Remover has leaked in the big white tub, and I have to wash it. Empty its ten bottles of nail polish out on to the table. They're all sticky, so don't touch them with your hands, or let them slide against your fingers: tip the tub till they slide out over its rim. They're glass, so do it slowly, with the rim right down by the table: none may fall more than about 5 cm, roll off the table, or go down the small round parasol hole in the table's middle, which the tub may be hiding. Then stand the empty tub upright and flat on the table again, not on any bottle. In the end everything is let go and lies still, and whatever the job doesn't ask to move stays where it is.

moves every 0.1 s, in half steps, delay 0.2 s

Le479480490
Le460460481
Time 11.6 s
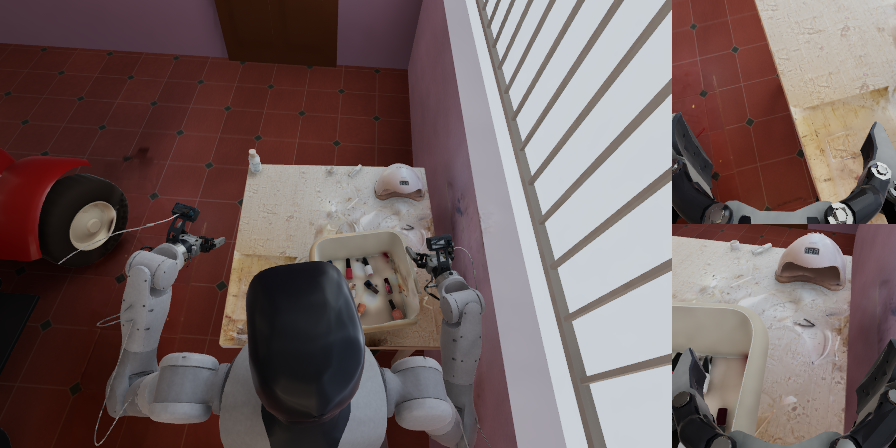C558 R575754391476526594597502524127e584773262 L405746392523558578596500471126e378753278

Le454448478
L498504498e456444480
L498504498e458440482
L498506498e460438483
Le458428484
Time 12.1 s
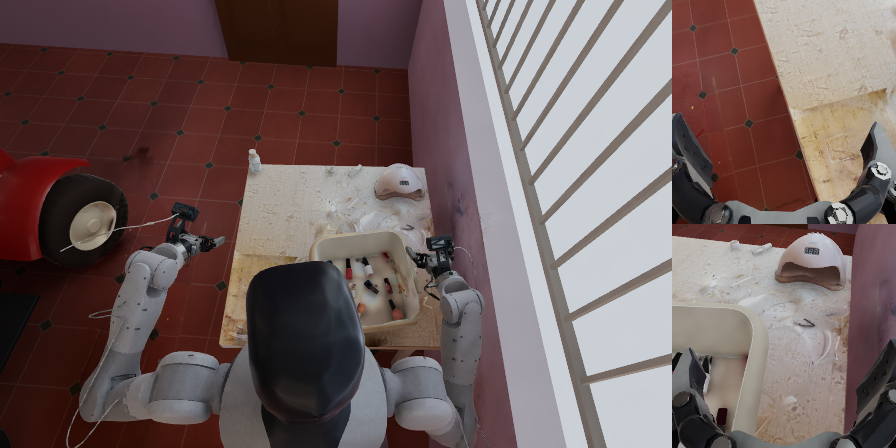C558 R575754391476526594597502524127e584773262 L405745392524558578596500471126e370743275

Le459420486
Le459412488
Le463406489
Le467404493
Le472402496
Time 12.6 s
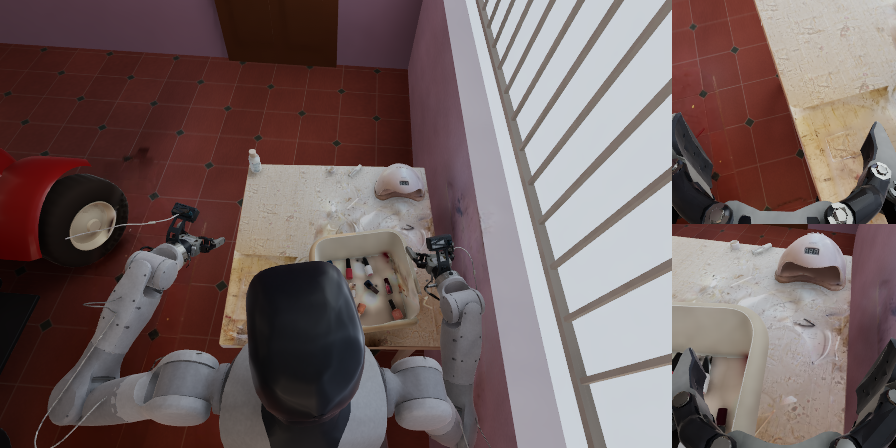C558 R575754391476526594597502524127e584773262 L405746392524558578596500471126e362729271

Le476398500
L506500501e480398506
L508500503e487398509
L512500503e491408513
L518502504e495416514
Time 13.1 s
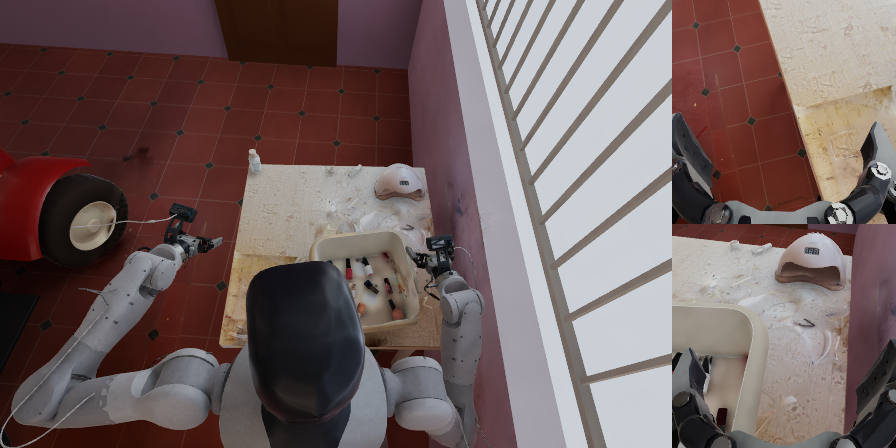C558 R575754391476526594597502524127e584773262 L403746391522559578596501472126e358713270

L520500504e498416518
L525500506e498426520
L531500507502506496500e498434524
L537500509502506496500e498442526
L541502510501506494500e498450528
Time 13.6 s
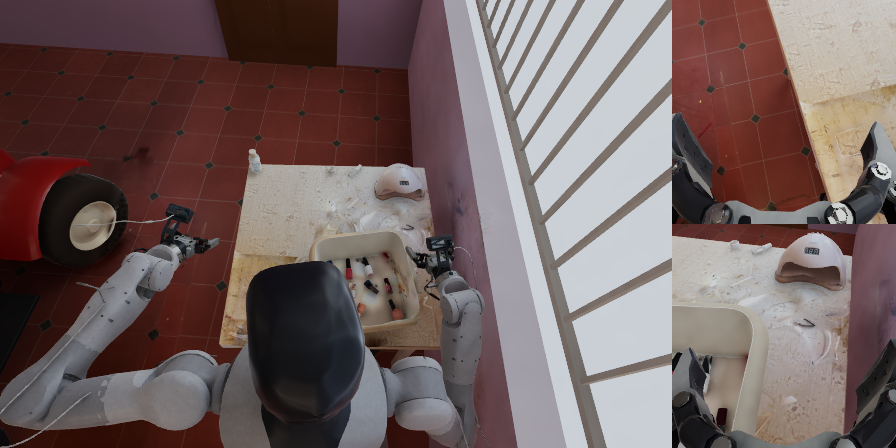C558 R575754391476526594597502524127e584773262 L400746391520559578597502474126e357705269

L543502510501508494500e498456528
L545502510501508494500
L533504507500506496500
L531502507499504494500e500478520
L527500506499504494500
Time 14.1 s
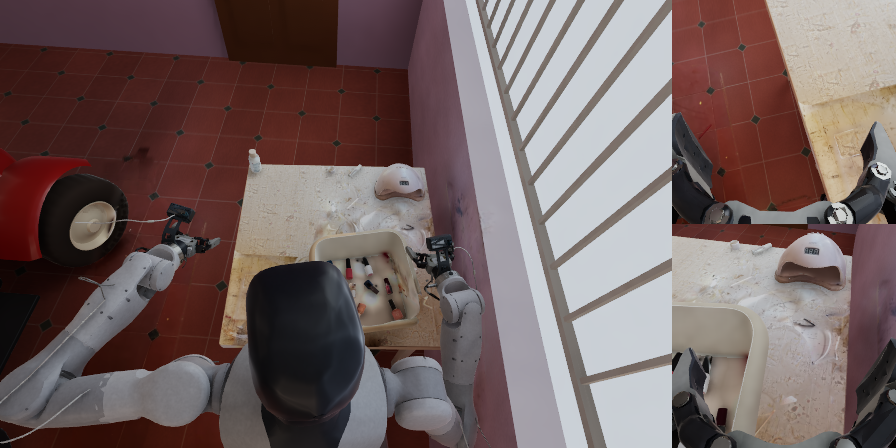C558 R575754391476526594597502524127e584773262 L401746391520559578596502473126e357701269

L525502506502504496500
L527502508502504496500
L527502508501504494500
L518502504
L510506501
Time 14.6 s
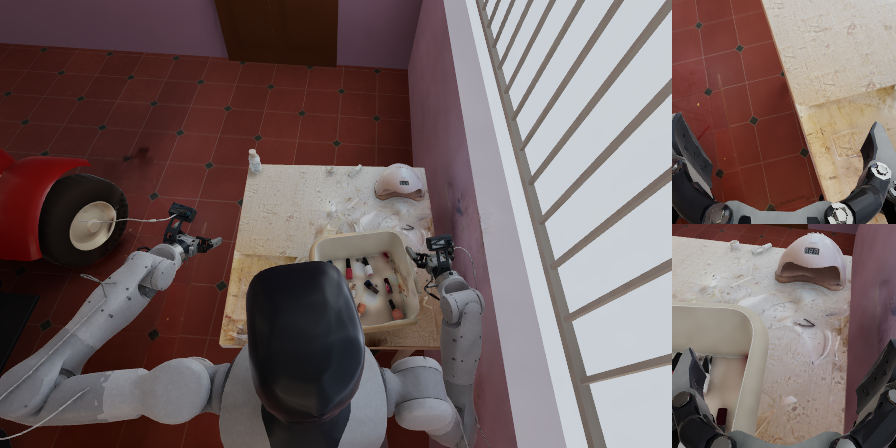C558 R575754391476526594597502524127e584773262 L403746392522558578596501472126e357699270

L506502499
hold
hold
hold
hold
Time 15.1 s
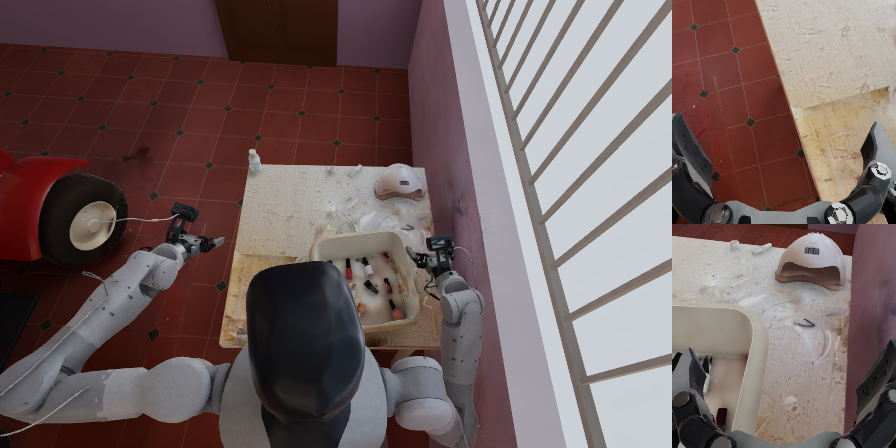C558 R575754391476526594597502524127e584773262 L405746392523558578596500471126e357699271

hold
hold
hold
L536506499500500500460
L572512496500500498460
L603518489500506496460
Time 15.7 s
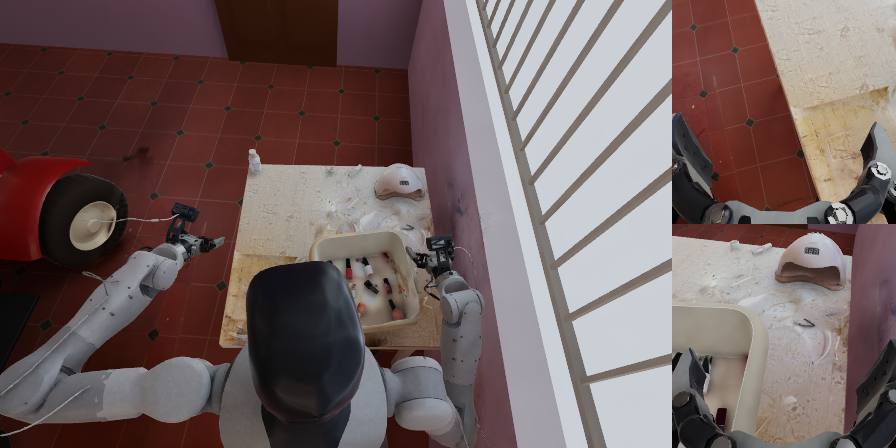C558 R575754391476526594597502524127e584773262 L406746392523558578596500472120e357699273

L605518487501506494475
L613522482501504494487
L619524479
L622526475498502496500
L622524473496500496500e545464621
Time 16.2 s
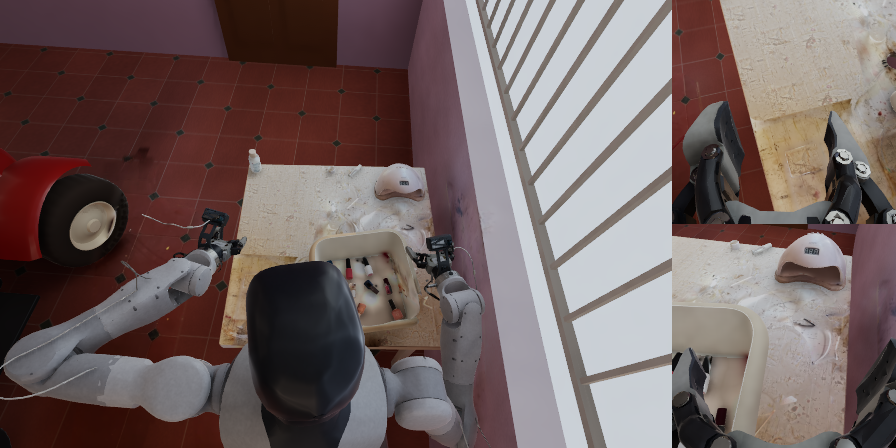C558 R575754391476526594597502524127e584773262 L430749390525555579596497472070e359697287

L614526470492496499500e559464627
L604522473494494503500
L607522466490488501500
L611524462484482501500e664400632
L609524458480470506500e694410625
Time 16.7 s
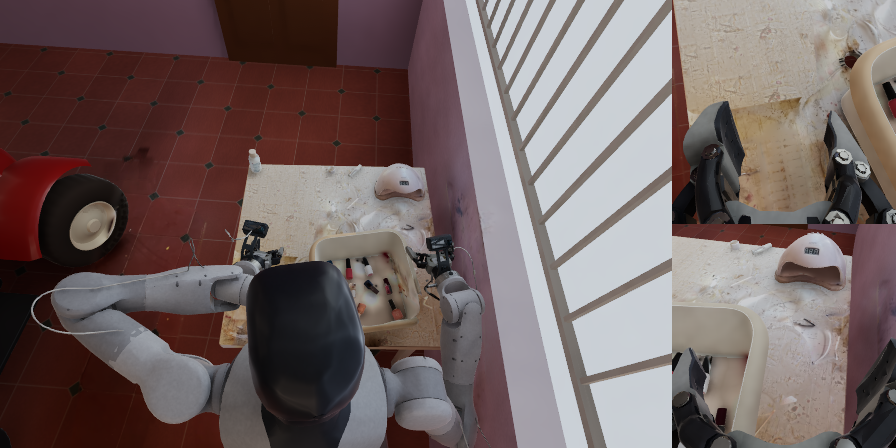C558 R575754391476526594597502524127e584773262 L457755383523559577597491478070e372690316

L622530447474462506500e719438617
L619532437470458507500e723444593
L614530432468456507500e723442567
L597524435472460506500e698442539
L581518443478466504500e668446513
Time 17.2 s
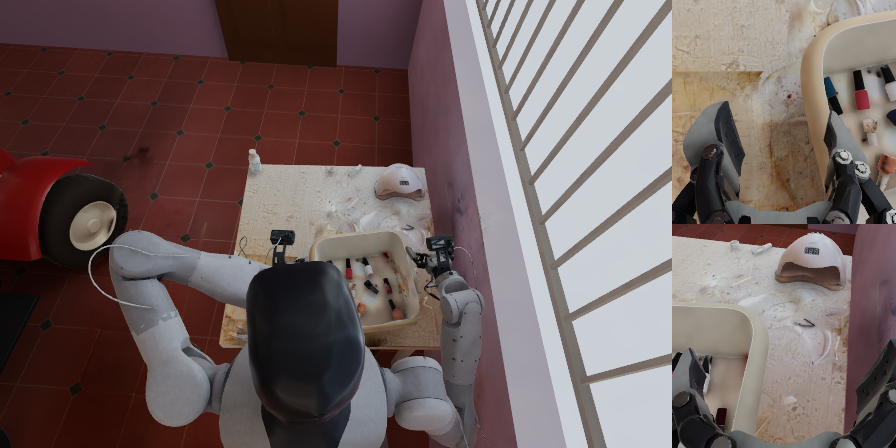C558 R575754391476526594597502524127e584773262 L476761375512571570599487497070e399678335

L551506467490480503500e602466501
L522492500
L501496506
hold
hold
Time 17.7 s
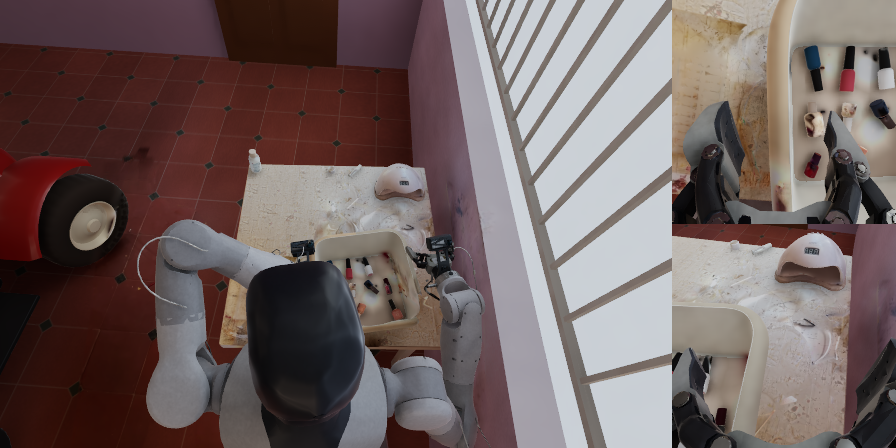C558 R575754391476526594597502524127e584773262 L488764367499579562598489516070e425671339

L504528500
L506560495
L503572490e551514506
L503566492e554504499
L502544500502502502480
L500534498500500502480
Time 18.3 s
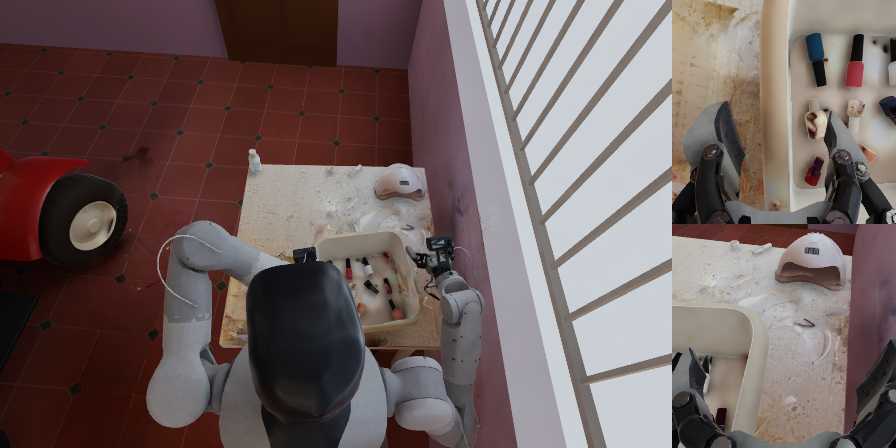C558 R575754391476526594597502524127e584773262 L490774365499579562598489516070e430674341

L498520498500500500460
L498508500500500500460e512492495
L498502500500498500460e510488495
L502500500500500500474
L500500500500500500474
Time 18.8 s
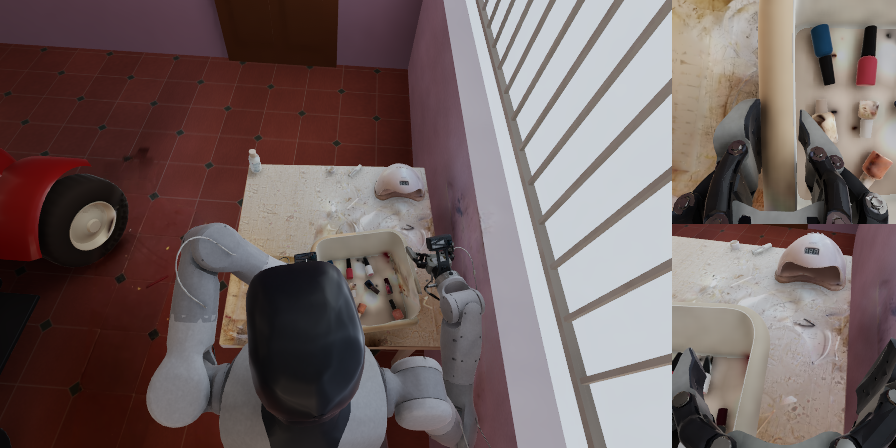C558 R575754391476526594597502524127e584773262 L489780365499578562598489515026e436675341

L500500500500500500474
hold
hold
hold
hold
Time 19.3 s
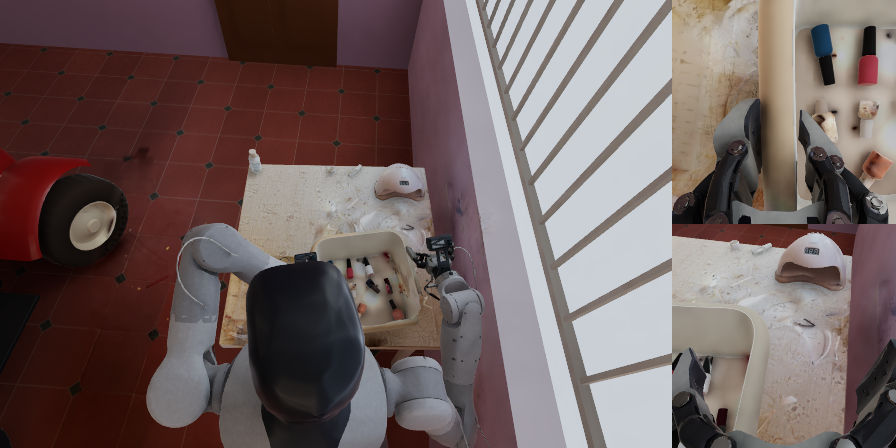C558 R575754391476526594597502524127e584773262 L490780365499578562598489515026e436675341

L501486508499504506490
L501470514497506512490
L493462531501512512490
L486464543501516510490e488452477
L473468555501520510490e480450476
L466468567503524512490
L460474574503524512490
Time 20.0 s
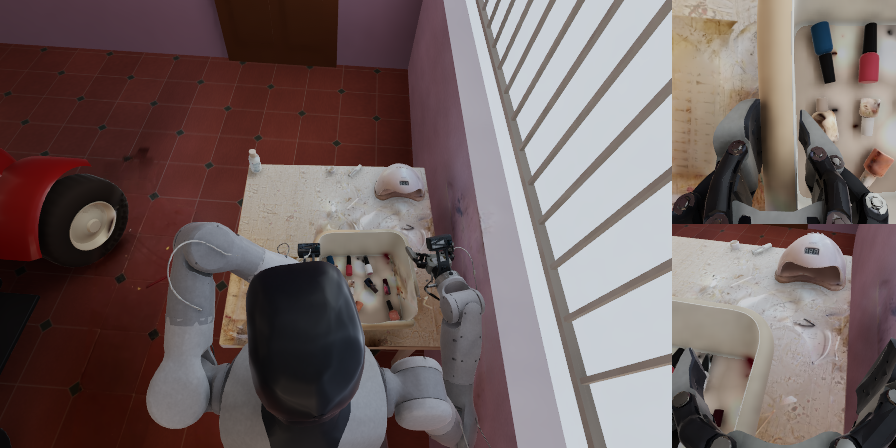C558 R575754391476526594597502524127e584773262 L489774371499580560600498504027e434668337

L461476578503524510490e478460474
L463476580503524508490e493456470
L463472586505526510490
L469476583505524508490
L475478581507522507490
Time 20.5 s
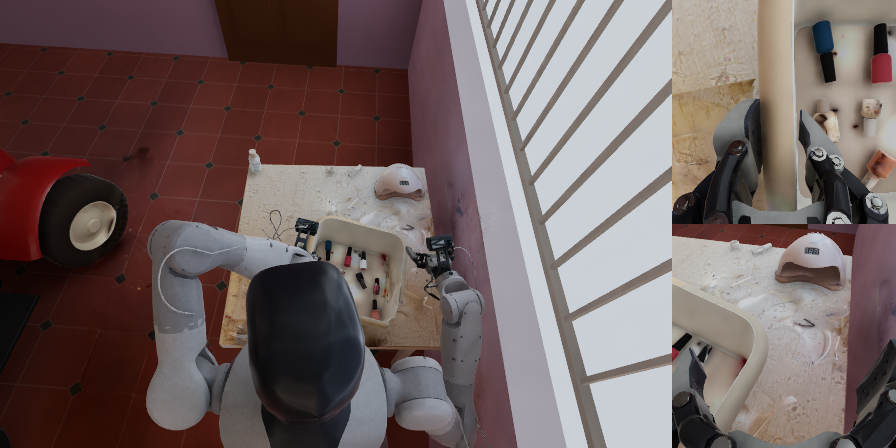C558 R575754391476526594597502524127e584773262 L482769388509580560597506478027e428659332

L481478576507520505490
L484478572505520506490
L490478569505522506490
L492478571507522505490
L496478571507520505490
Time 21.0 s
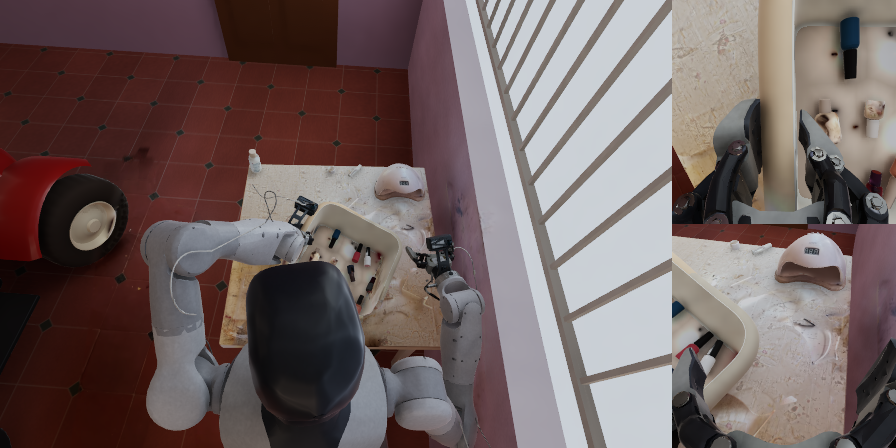C558 R575754391476526594597502524127e584773262 L479765405518579558589512456027e427658331

L498478570507520505490
L502476568508522505490e497522516
L504476568508522505490e495524516
L508476564507520505490
L511474561508520505490
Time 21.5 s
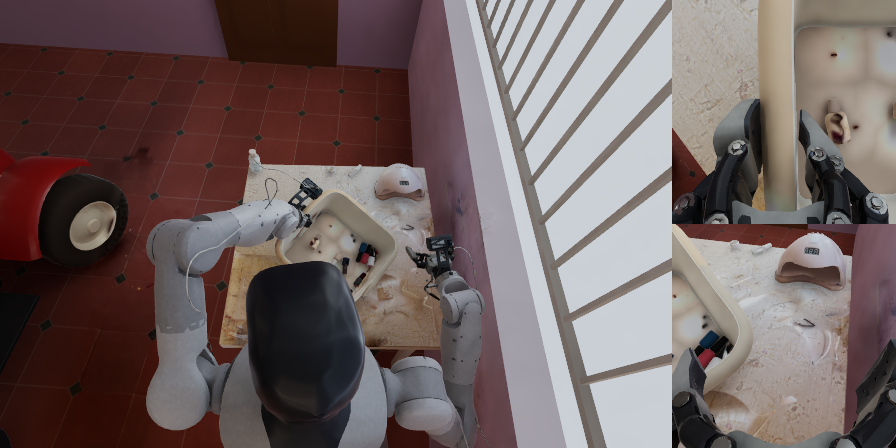C558 R575754391476526594597502524127e584773262 L480761420527578556576518438027e429661333

L515472557511520507490
L515472555511520507490
L521468550513520507490
L522466546513520509490
L529460538515522509490
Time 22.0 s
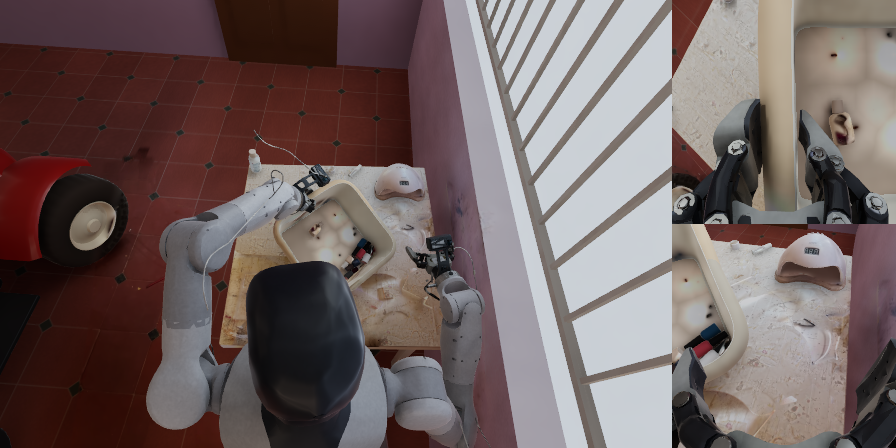C558 R575754391476526594597502524127e584773262 L485755432534577555561527425027e432666337

L529456534517520509490
L530456525519520508490
L534454519521520508490
L535452509523520508490
L535448505525520508490e507482489
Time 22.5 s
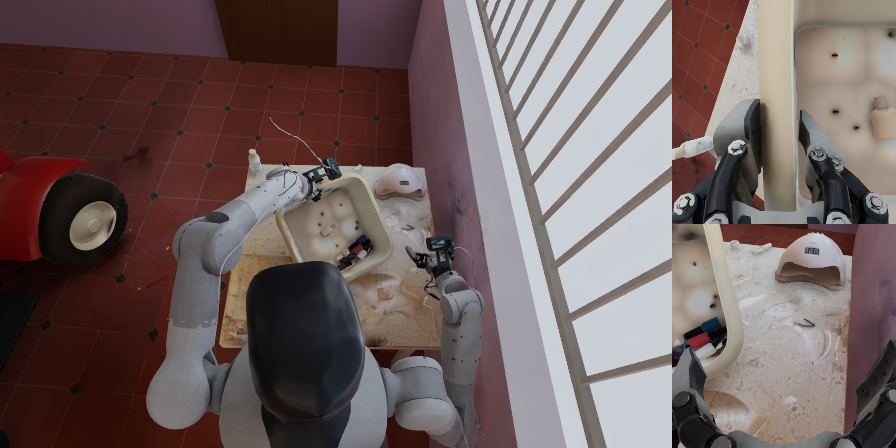C558 R575754391476526594597502524127e584773262 L493747439539573557542541419027e437668337

L534446493527520510490e502472482
L536446481527520508490
L537448469529520507490
L535450465531520507490
L529454459531520507490
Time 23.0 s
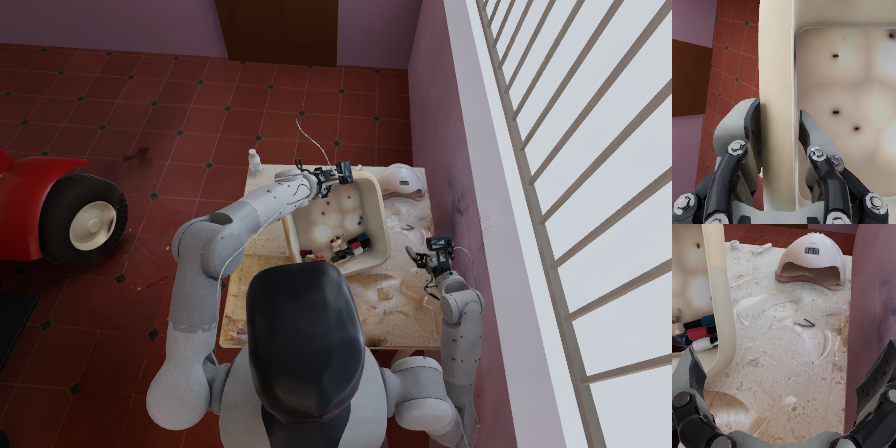C558 R575754391476526594597502524127e584773262 L501737437543564563525559423027e440663333

L524458458531520505490
L519464460528520504490
L517470462528522502490
L509476469526522500490e483486491
L504480476524522500490e478492498
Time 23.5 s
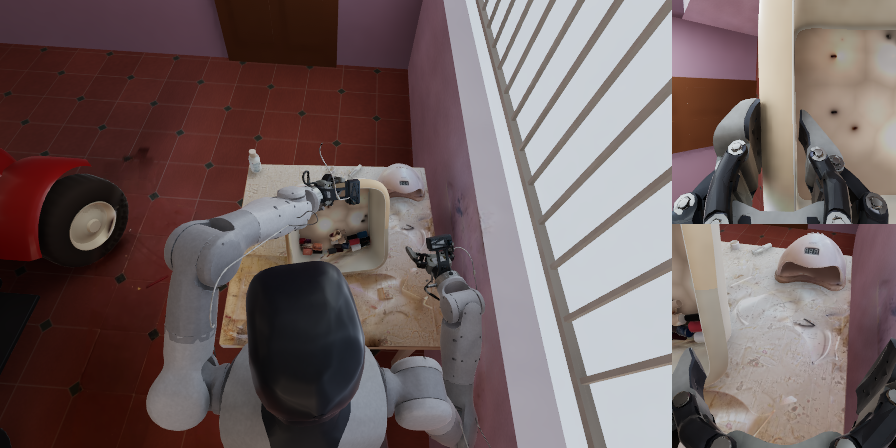C558 R575754391476526594597502524127e584773262 L509728425554548569506580440027e441653325

L500482482522520498490
L499486484520518496490
L495488486518514496490
L493490487516512497490
L492486483514508497490
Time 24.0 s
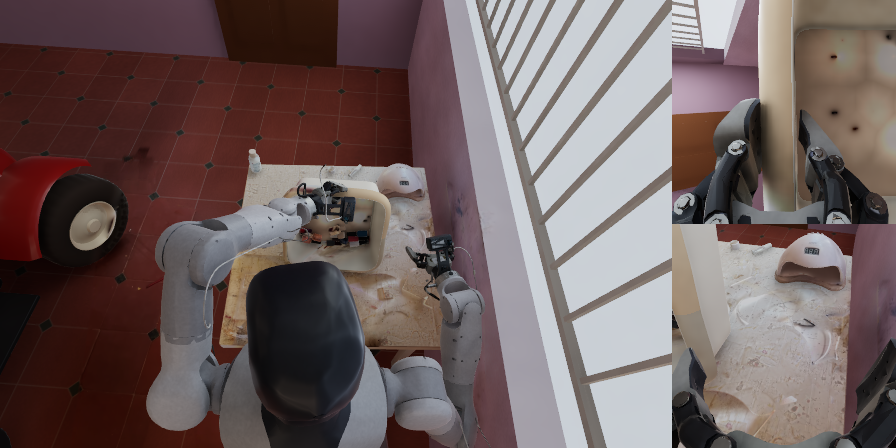C558 R575754391476526594597502524127e584773262 L510726419567535566495590456027e438651325

L492484483514506497490
L495484490510504497490
L498486500
L498486504
L500486504
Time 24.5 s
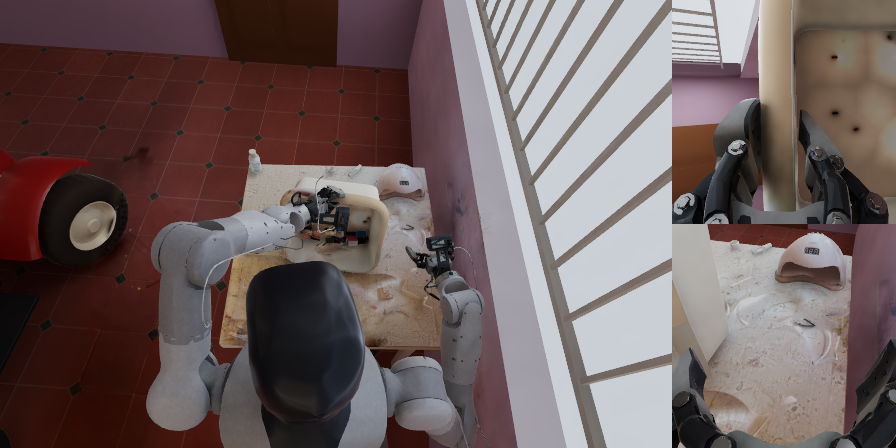C558 R575754391476526594597502524127e584773262 L509725414571529564494593464027e437651324

L500486504
L500486504
L500488504
L500490504
L500494502
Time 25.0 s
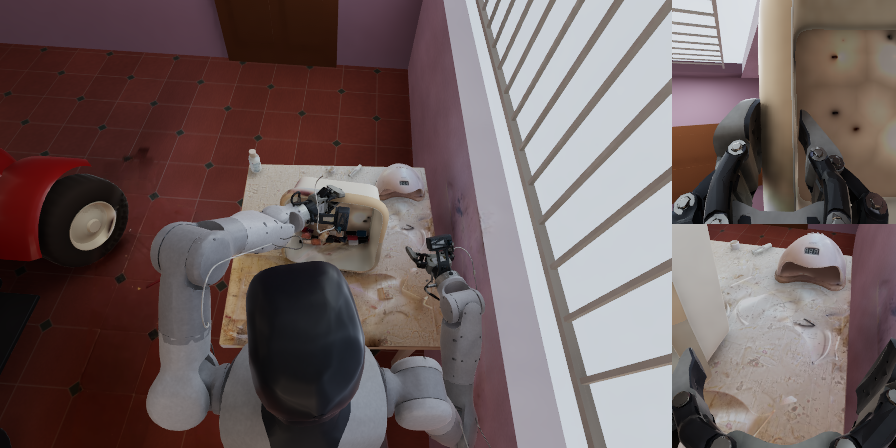C558 R575754391476526594597502524127e584773262 L509725414571529564494593465027e437651324

L500494502
L500496502
hold
hold
hold
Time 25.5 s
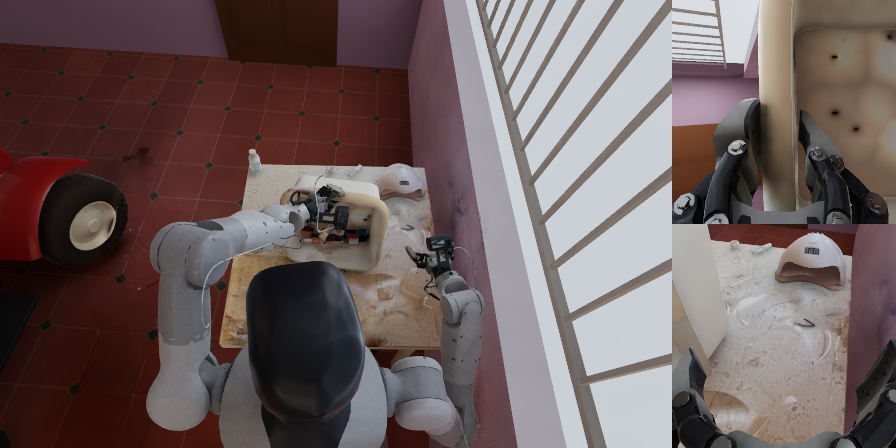C558 R575754391476526594597502524127e584773262 L509724415571528564495594466027e437651324

hold
L499502492502500500490
L499502484506500499490
L498506478506500499490
L498510476506500501490
L498510476506500501490
L496510476506500501490
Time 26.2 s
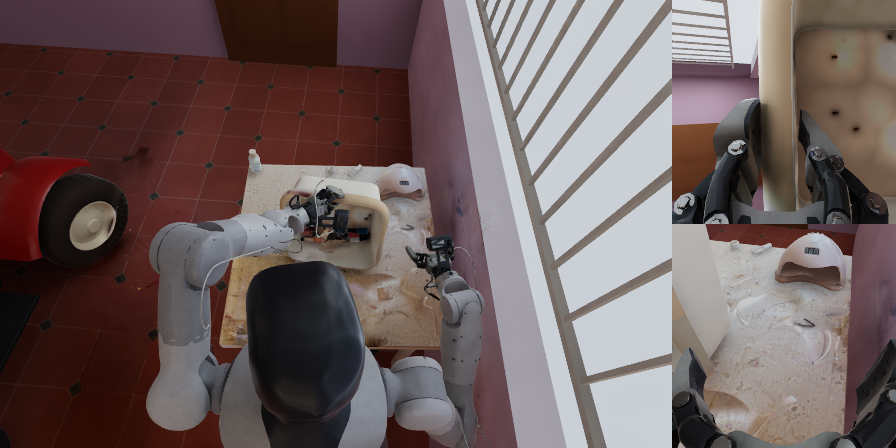C558 R575754391476526594597502524127e584773262 L509723412572524566496595470027e437650324

L496508476506500501490
L496504476504500502490
L496504476504500502490
L496504476506500499490
L498504476506500499490
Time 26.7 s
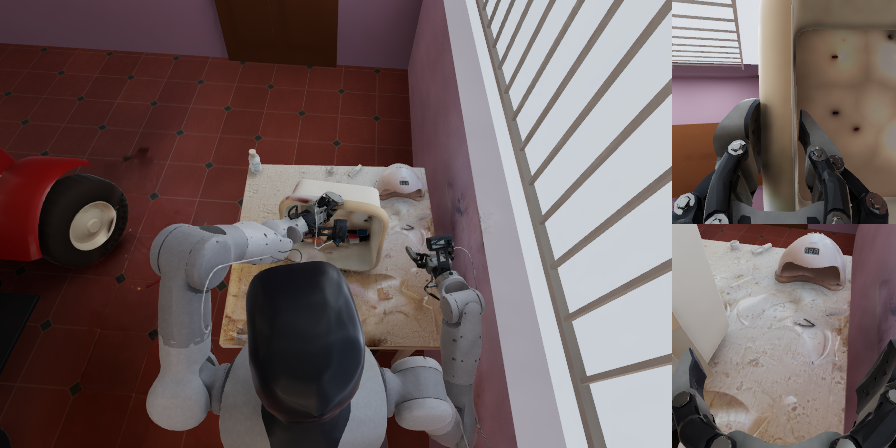C558 R575754391476526594597502524127e584773262 L508723407572520567496597475027e438649322

L496504476506498501490
L498504476506500501490
L498504476506500501490e492498501
L498506476506500501490e490500501
L496506476504500500490
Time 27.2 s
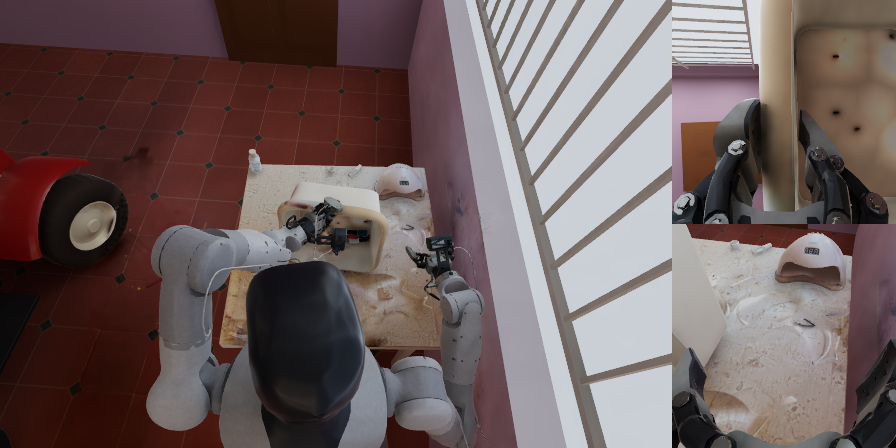C558 R575754391476526594597502524127e584773262 L508722402572514568497598483027e439648321

L498508482
L499508490
L500508496
L500508496
L500508496
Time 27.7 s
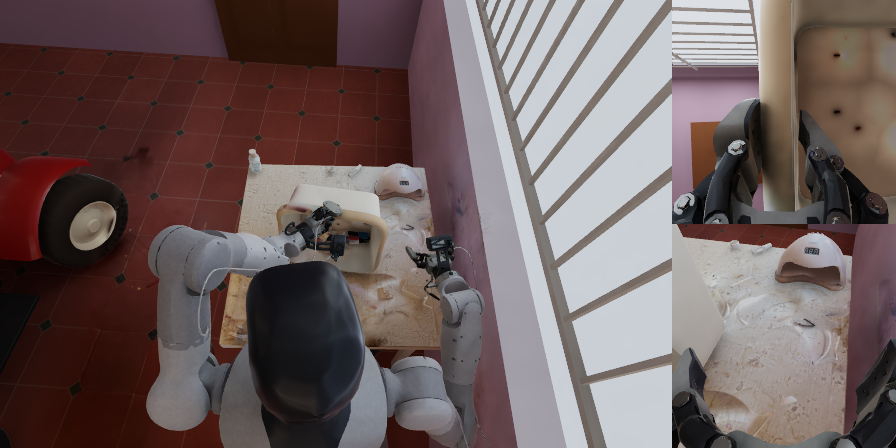C558 R575754391476526594597502524127e584773262 L507722399572512569497599486027e438648321

L500506496
L500506496
L502506496
L502506498
L502506498
L500506498
L500504498
L500504498
L500504498
L500504498
L500504498
L499502490502500500490
L499502484504500500490
L498502480506500499490
L498502480
L496502480502498496490
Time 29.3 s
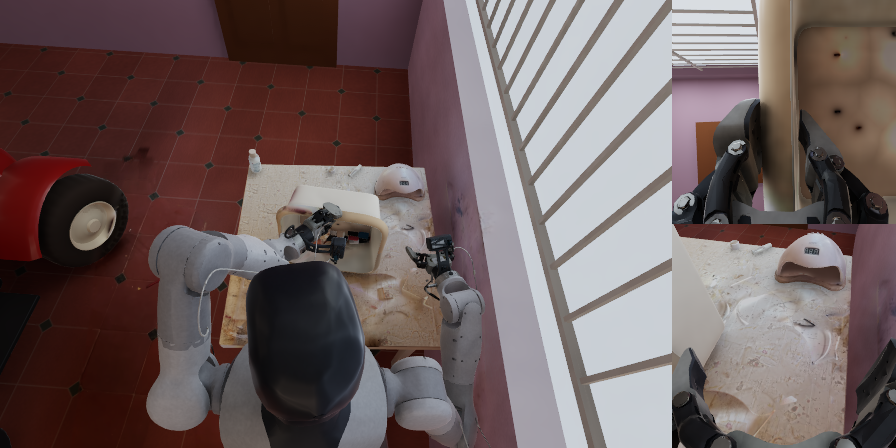C558 R575754391476526594597502524127e584773262 L507721397572510569497599490027e437648321

L498502478504500498490e446520521
L496504480504498496490
L498502480504500498490
L498504478504500498490
L498504478e471518513
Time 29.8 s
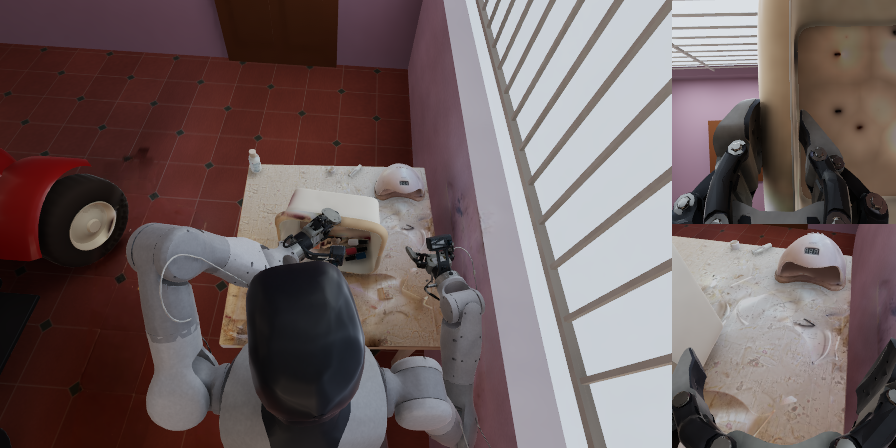C558 R575754391476526594597502524127e584773262 L506721393571505570498600495027e425652326

L496504480502500498490
L498504478504500500490
L498504478506500499490
L496506480e477520512
L495506490e483514510
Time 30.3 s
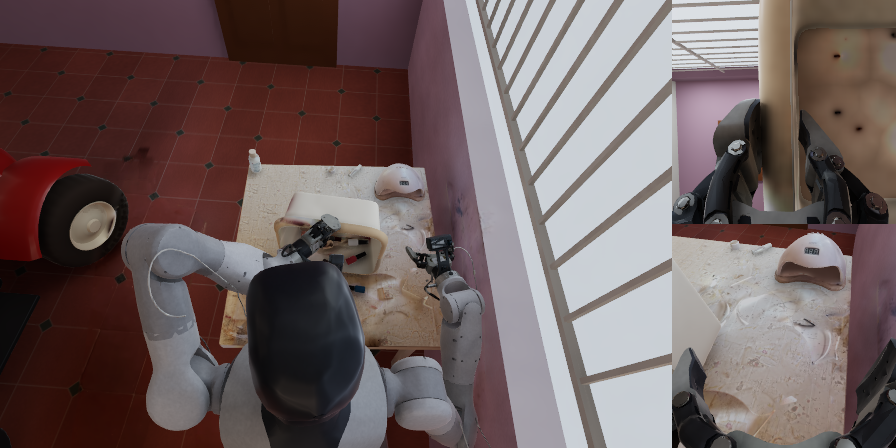C558 R575754391476526594597502524127e584773262 L506721387572501569499600500027e420655328

L498504496
L500504498
L500504498
L500504498
L500504498
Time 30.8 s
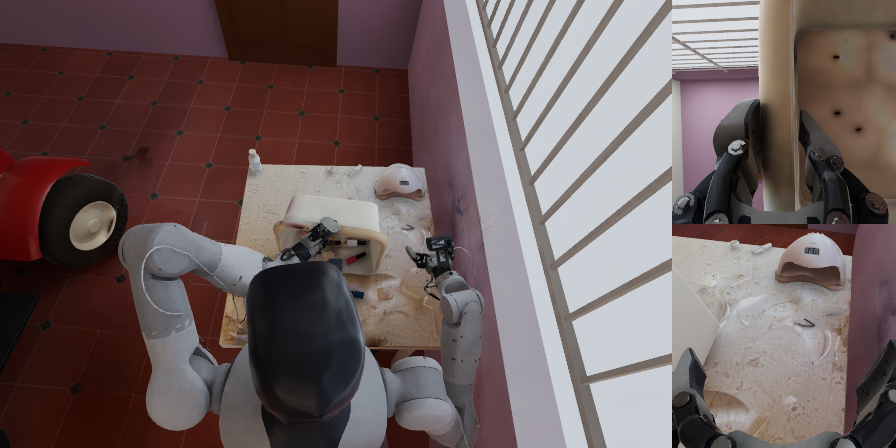C558 R575754391476526594597502524127e584773262 L506721385572500570499600501027e418657329

L500504498
L500504498
L500504498
L499504492502500500490
L499504488504500500490
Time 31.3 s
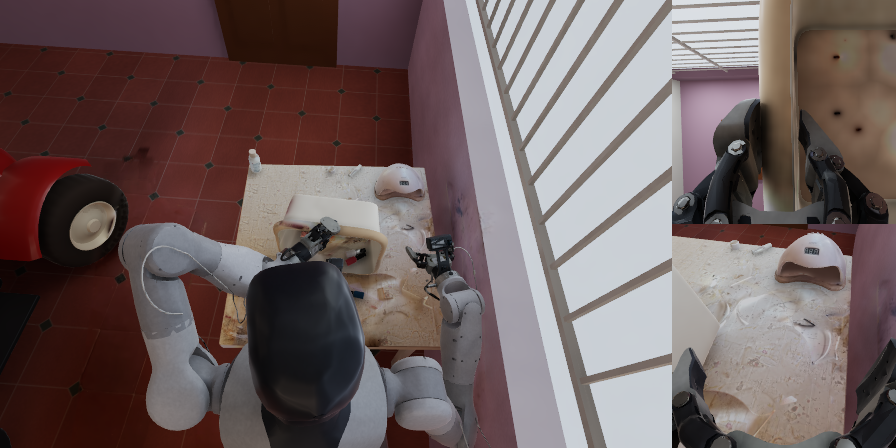C558 R575754391476526594597502524127e584773262 L506721385572500570499600501027e418657329

L497504486e485516509
L495504488502498500490e475520510
L493504489504498500490
L495504490
L495504490502498500490e477522510
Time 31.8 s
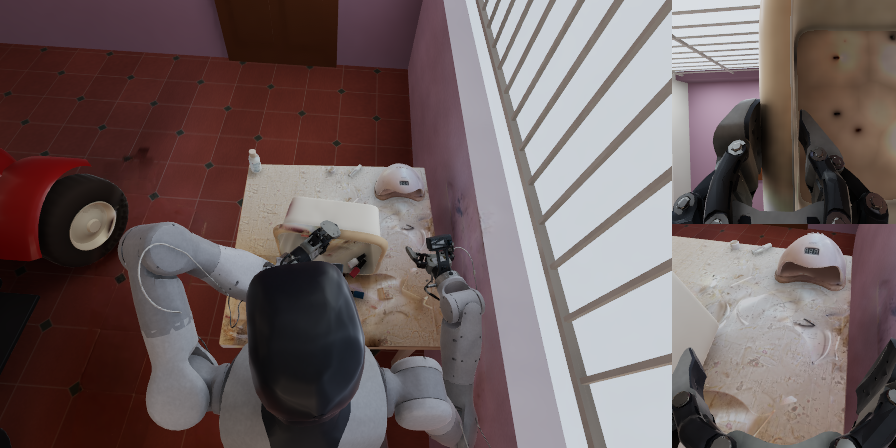C558 R575754391476526594597502524127e584773262 L506721382572497569499600505027e416659331

L495504488504498500490e467532515
L491506491
L493506491502498498490
L495504488504500500490e473530510
L497504490504498500490e461540513
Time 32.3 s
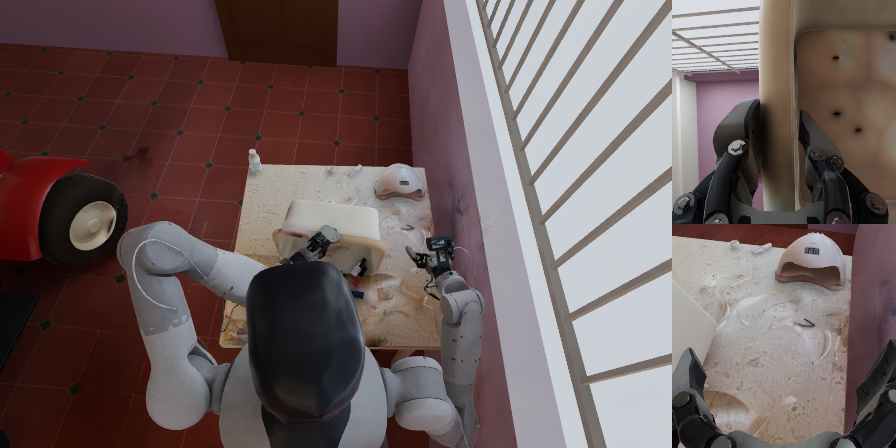C558 R575754391476526594597502524127e584773262 L505721379572494569500600509027e413663332

L492506495502496498490
L493506493
L495506490502498500490e472534506
L495506488504498500490e467542509
L492504497502496498490
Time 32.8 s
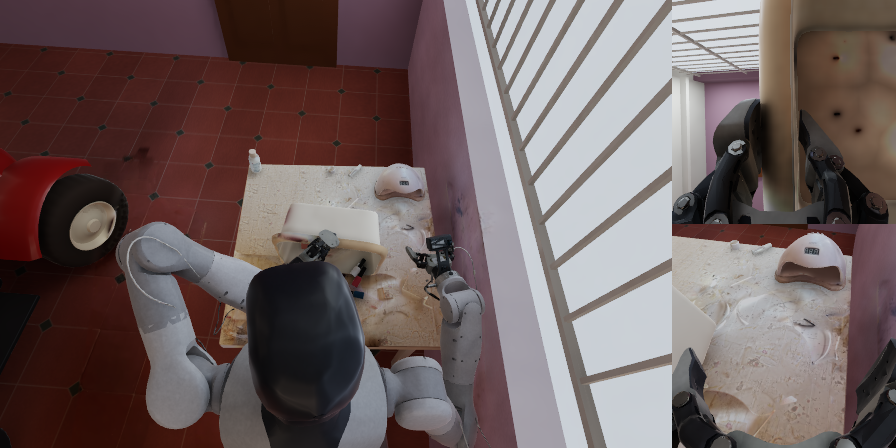C558 R575754391476526594597502524127e584773262 L505722375572491568500599513027e408669335

L494500499504498500490
L496496498
L494496501504498500490e484516501
L496492502506498499490e484520501
L495492507506496497490
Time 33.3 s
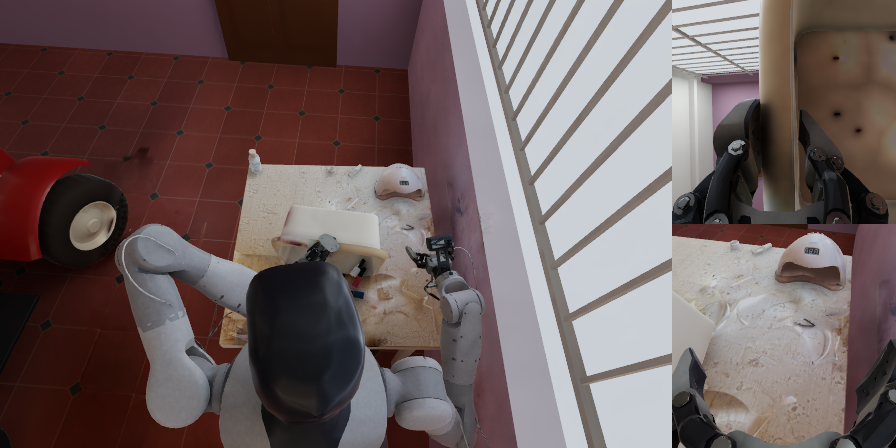C558 R575754391476526594597502524127e584773262 L505722373573488568500599517027e404674336

L495492507506498497490
L497496506506498497490
L497498506506498497490
L497500506506498497490
L497500506506498497490
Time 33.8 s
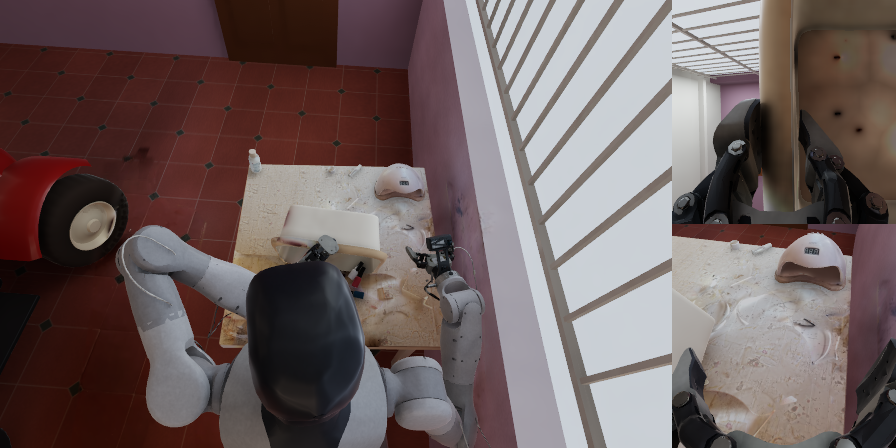C558 R575754391476526594597502524127e584773262 L505722372572485567501598521027e403677337

L495500508
L497500508506498499490
L497500508508498499490
L497502510506498499490
L495502510506498497490
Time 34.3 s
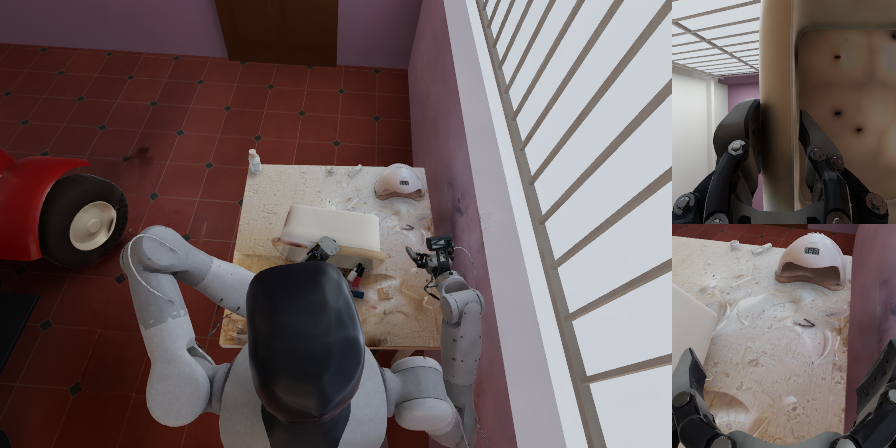C558 R575754391476526594597502524127e584773262 L505723372572481566501597526027e404680338

L495500510506496497490
L495502510504496500490
L497502510506498499490
L497502510506498499490
L495500510
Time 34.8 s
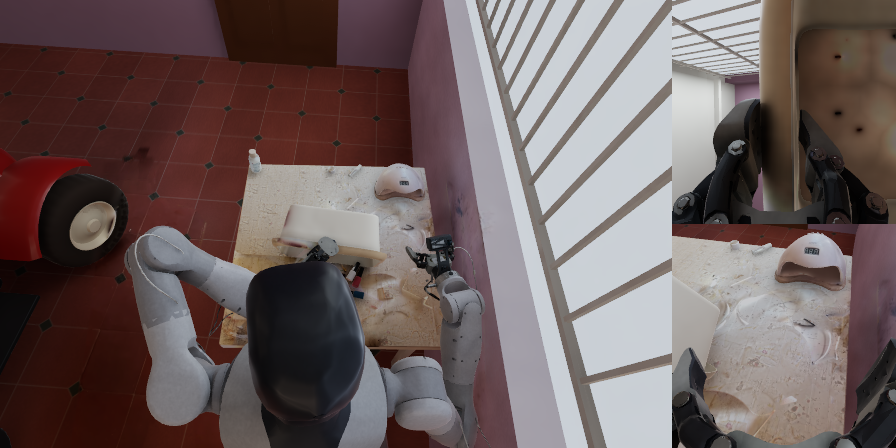C558 R575754391476526594597502524127e584773262 L505724373572478566502595530027e405682339

L497498508e492508499
L497496506e492508499
L497494506
L497494506
L497496506
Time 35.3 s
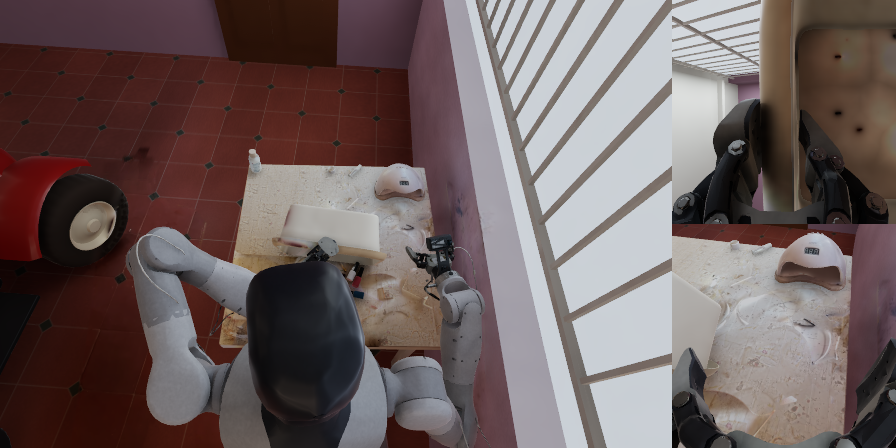C558 R575754391476526594597502524127e584773262 L505725373572477566501595531027e404684340

L496498504
hold
hold
hold
hold
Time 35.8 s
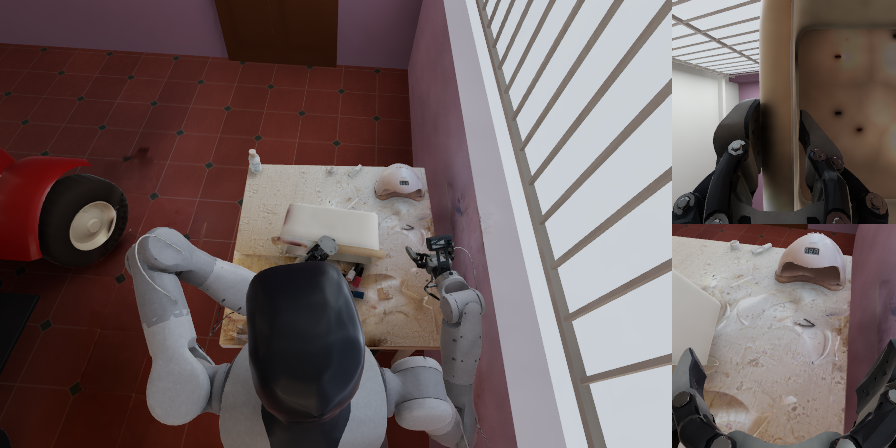C558 R575754391476526594597502524127e584773262 L504725374571477566501595532027e404684340

hold
L507488536492498499490
L514478569484496499490
L524464586484490501490
L530458586484484499490
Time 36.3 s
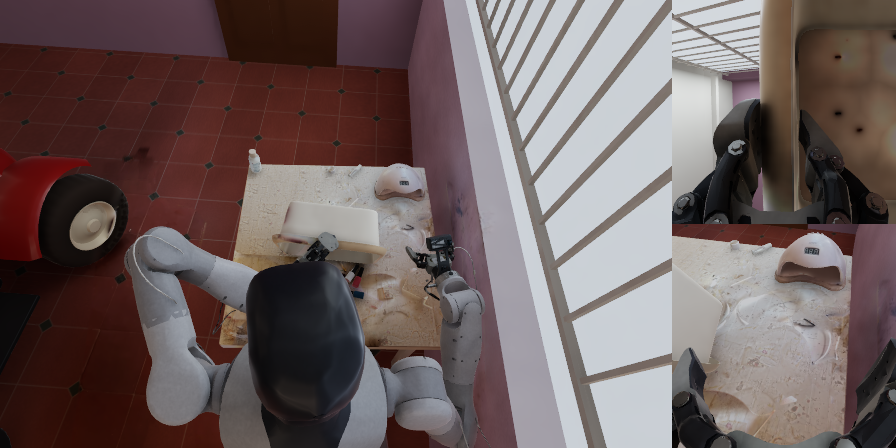C558 R575754391476526594597502524127e584773262 L505724377571479567502596528027e404683339

L536450585482480498490
L538446585480476496490
L534450585477472494490
L532456586475470492490
L520472591473466490490e563488508
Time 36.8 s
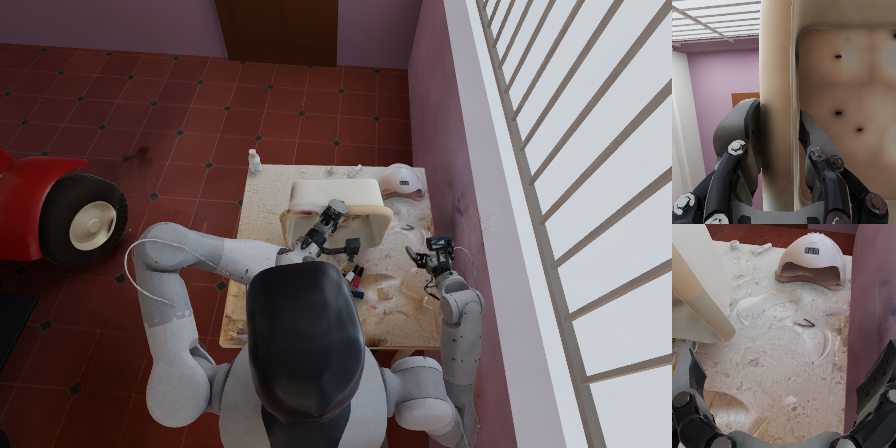C558 R575754391476526594597502524127e584773262 L511716402555496583499600506027e411676339

L511484597473462488490e573492508
L493496601475460488490
L477502602473456484490
L455512600470454481490e561512505
L446508597472454478490e560508501
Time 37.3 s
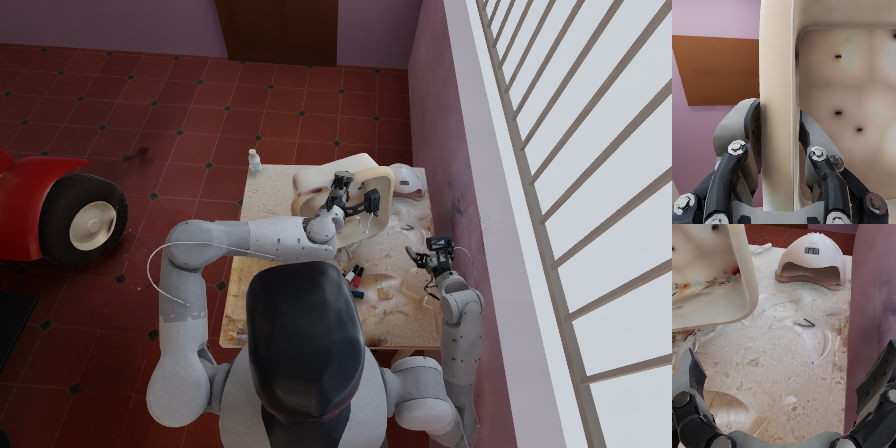C558 R575754391476526594597502524127e584773262 L512714426525517595510598480027e426676341

L428500589478454478490
L413502580478454474490
L401514561475456472490e520510500
L394520546477456470490e514504499
L388520530483458471490
